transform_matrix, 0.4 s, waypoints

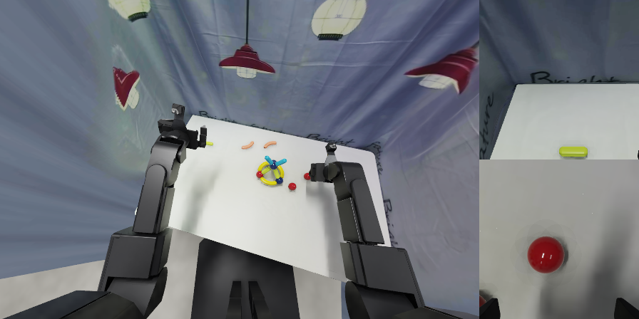R 477 -293 101, 37 -3 -93, -8 -100 0, 65. L 589 203 266, 92 -6 -38, -13 -98 -15, 99. Base. Camera 220 26 672, 50 0 -87, 0 -100 -1
right matrix: 0.924 -0.082 0.374 0.477 -0.076 -0.997 -0.032 -0.293 0.375 0.002 -0.927 0.101; gripper: 0.065
left matrix: 0.364 -0.130 0.922 0.589 -0.191 -0.980 -0.062 0.203 0.912 -0.153 -0.381 0.266; gripper: 0.099
base: 0.000 0.000 0.000

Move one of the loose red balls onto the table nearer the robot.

right matrix: 0.925 -0.098 0.367 0.490 -0.086 -0.995 -0.049 -0.300 0.370 0.014 -0.929 0.031
base: 0.002 0.000 0.001
